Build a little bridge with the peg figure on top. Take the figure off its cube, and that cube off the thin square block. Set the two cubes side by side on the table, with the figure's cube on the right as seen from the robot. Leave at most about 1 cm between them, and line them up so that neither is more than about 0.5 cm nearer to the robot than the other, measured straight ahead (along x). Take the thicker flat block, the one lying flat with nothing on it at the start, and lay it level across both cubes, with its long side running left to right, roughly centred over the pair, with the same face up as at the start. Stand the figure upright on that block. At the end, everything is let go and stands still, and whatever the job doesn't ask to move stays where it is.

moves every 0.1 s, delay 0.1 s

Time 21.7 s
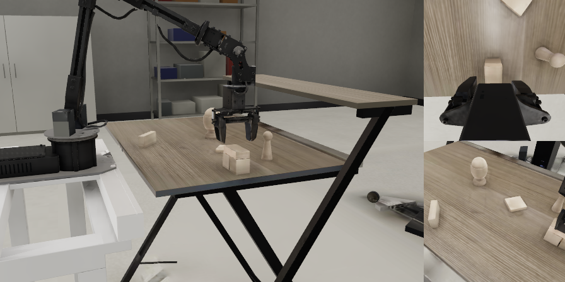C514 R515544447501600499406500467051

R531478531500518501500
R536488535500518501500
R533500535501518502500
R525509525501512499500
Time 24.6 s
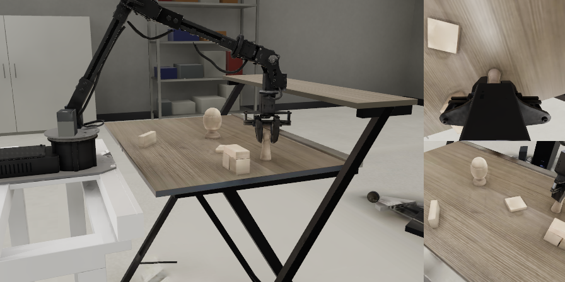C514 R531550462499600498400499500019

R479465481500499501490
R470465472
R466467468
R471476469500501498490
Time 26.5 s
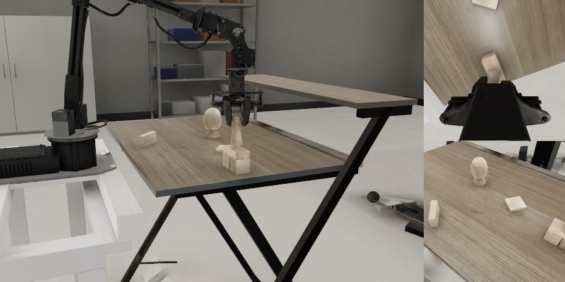C514 R514541444501600499400501500019

R500504500
R500500502500500501490
hold
hold
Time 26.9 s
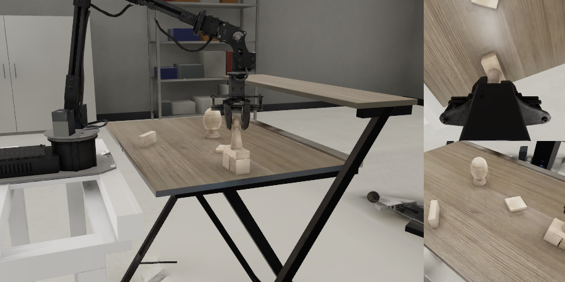C514 R514541444501600499400501500019

hold
hold
R500500500500500500517
R500500500500500501517
R500500500500500500513
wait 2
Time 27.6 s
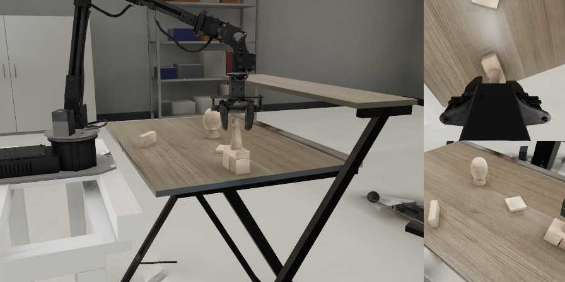C514 R514542444500600499400500500034

hold
R501487498500500499518
R501476496500500498518
R496469499500500498510
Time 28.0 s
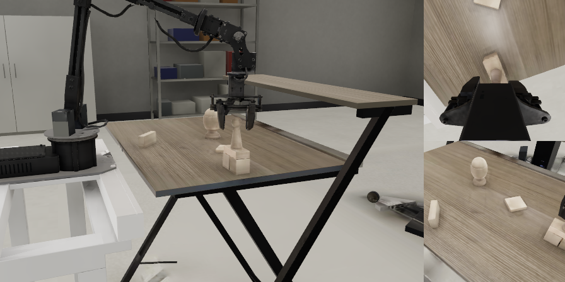C514 R513539444499600499400499500050

R489463501
R484462503500499498500
R483463505
R486470504500498498500
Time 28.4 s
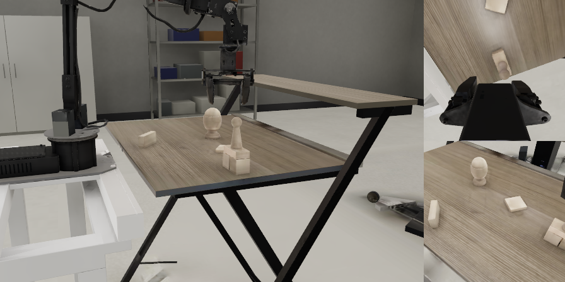C514 R507526445499600499400499500051

R489478503
R494492500500500500500
R498502499500501501500
R499503499
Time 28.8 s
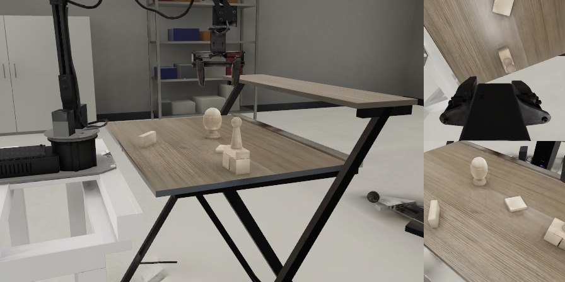C514 R505521445500600499400500500051

hold
hold
hold
hold
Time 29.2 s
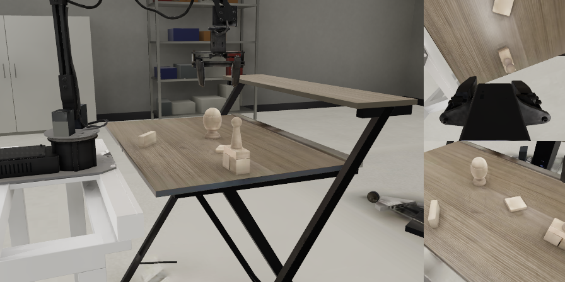C514 R505521445500600499400500500051

hold
hold
hold
hold
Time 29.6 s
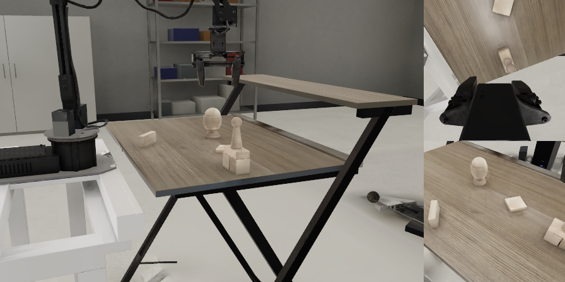C514 R505521445500600499400500500051

hold
hold
hold
hold
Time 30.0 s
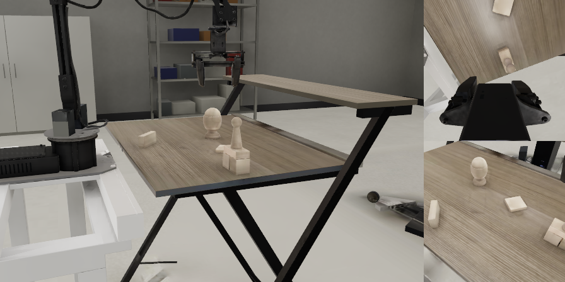C514 R505521445500600499400500500051

done
